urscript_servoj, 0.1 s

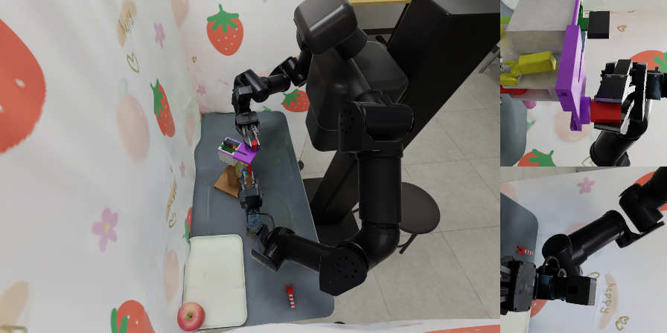R joints 3 -29 25 -129 -12 24 67, 256 34 299, -19 95 -23, 98 20 1, 22. L joints -9 57 -56 -92 43 -35 -52, 283 107 201, 0 -100 -4, -100 0 0, 25. Camera 323 575 956, -5 -56 -83, -100 10 0
servoj([0.0558, -0.5021, 0.4370, -2.2535, -0.2109, 0.4261, 1.1673]) # right
rq_move(203) # right
servoj([-0.1546, 0.9935, -0.9812, -1.6028, 0.7456, -0.6078, -0.9093]) # left
rq_move(195) # left

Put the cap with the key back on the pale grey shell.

servoj([0.0515, -0.5039, 0.4328, -2.2459, -0.2129, 0.4230, 1.1724]) # right
rq_move(255) # right
rq_move(196) # left
